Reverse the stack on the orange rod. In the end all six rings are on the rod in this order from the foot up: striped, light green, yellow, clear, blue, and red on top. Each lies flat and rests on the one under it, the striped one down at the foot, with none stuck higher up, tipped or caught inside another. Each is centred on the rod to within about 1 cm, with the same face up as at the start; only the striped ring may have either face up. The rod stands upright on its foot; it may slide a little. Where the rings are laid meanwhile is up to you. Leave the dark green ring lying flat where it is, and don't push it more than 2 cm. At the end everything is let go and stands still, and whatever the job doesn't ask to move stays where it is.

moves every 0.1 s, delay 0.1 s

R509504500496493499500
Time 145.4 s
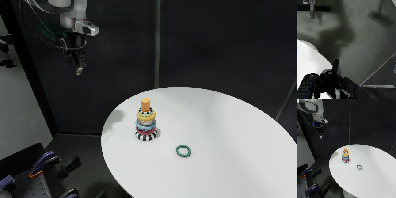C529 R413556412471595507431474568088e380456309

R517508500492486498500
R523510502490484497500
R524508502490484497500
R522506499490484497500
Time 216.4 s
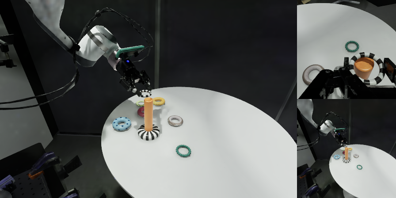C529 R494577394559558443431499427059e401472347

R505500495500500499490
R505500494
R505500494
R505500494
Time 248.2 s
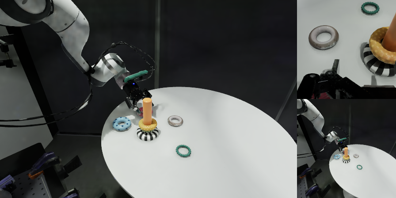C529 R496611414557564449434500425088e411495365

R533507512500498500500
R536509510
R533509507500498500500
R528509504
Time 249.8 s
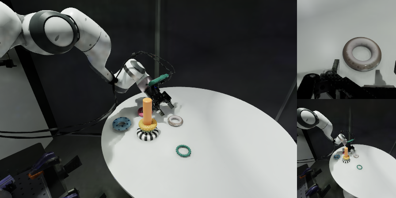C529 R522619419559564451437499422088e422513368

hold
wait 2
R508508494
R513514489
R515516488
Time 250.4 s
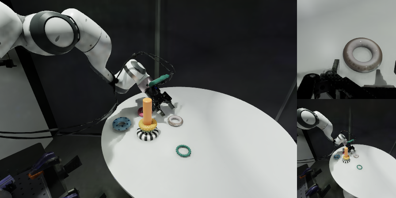C529 R526622416559564452437499422088e423514368

R511509493
R507505497
R506506496
R507507495
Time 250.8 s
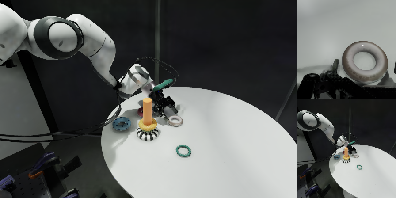C529 R528625414560564452437499422088e425517367

R506505496
R505504498
R504505498
R505505497
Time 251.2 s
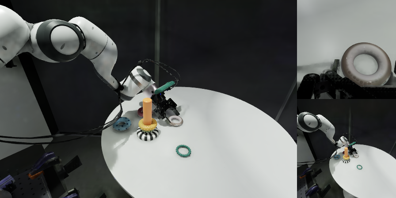C529 R530627412560564452437500422088e426518367

R505503497
R503501499
hold
R500500500500499500460
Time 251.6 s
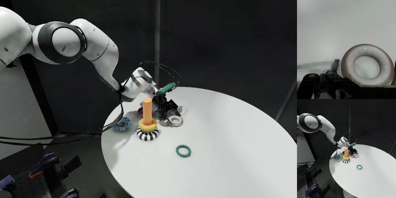C529 R531628412560564452437500422088e427519367

R500500500500499500460
R500500499500500500460
R500500499500500500460
R500500499500500500460
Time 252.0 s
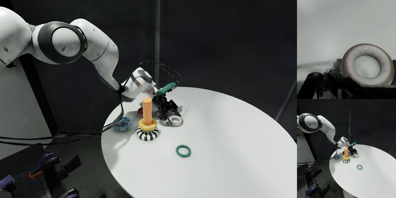C529 R531628412560564452438500422081e427519367

R499500500500500500460
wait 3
R499485500
R499469499
R495453497
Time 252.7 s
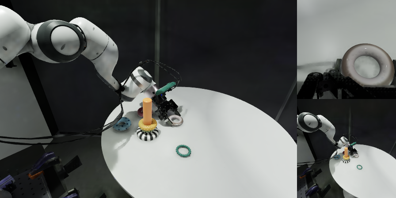C529 R531623412560564452438500422081e426515366

R491451494499501500490
R486452492499502500490
R486451491499503500490
R485450490
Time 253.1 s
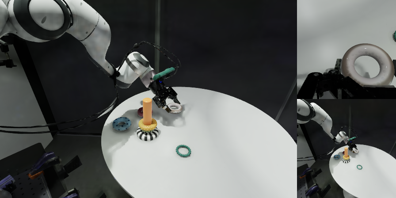C529 R527602409559564451436500423081e421499361

R484451490500502501490
R479456488500502501490
R474459485500503501490
R471473483
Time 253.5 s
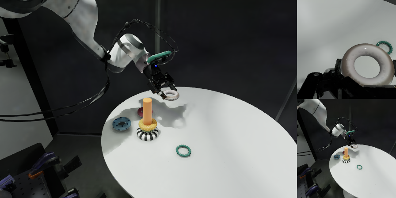C529 R519582405557564449434500425081e414485355

R470483482
R476491485499501500490
R477494486
R478497487500502500490
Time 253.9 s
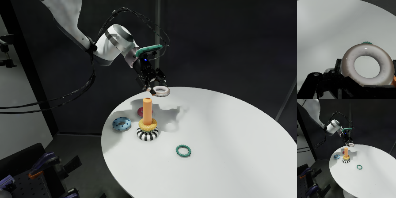C529 R507577398556564448432499426081e407475348

R478500487
R485499491
R489499493
R491500494
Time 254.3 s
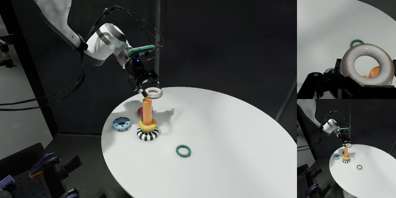C529 R501578394555565447432499427081e405472345

R492499495500501499490
R493499497
R494499497
R494499497
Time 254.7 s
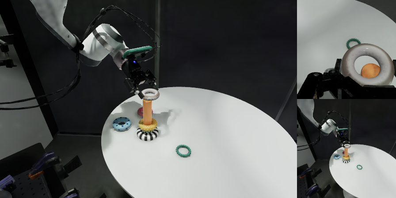C529 R498578392555564447431500428081e403470343

R495498496
R495499497
R497499498
hold
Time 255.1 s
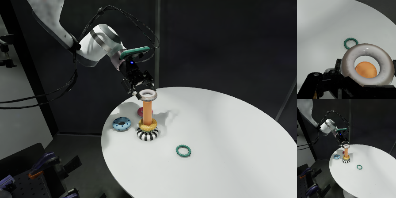C529 R496578391555564447431500428081e402469342

R501498500
R501498500
R501498500
hold
hold
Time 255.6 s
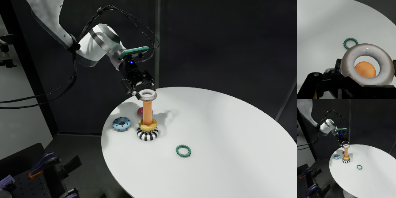C529 R496578391556564447431500428081e403470342

hold
R500504500
R499509500
R499518500
R500523501
R500530501
R500535501
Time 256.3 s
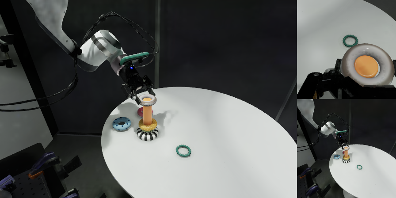C529 R495586391555564447431500428081e404472345

R500525501
R501523501
R501522501
R500528501
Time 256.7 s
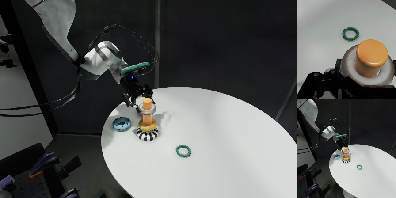C529 R495597390555564447431500428081e407476350

R501521501
R501513502
R501511501
R501513501
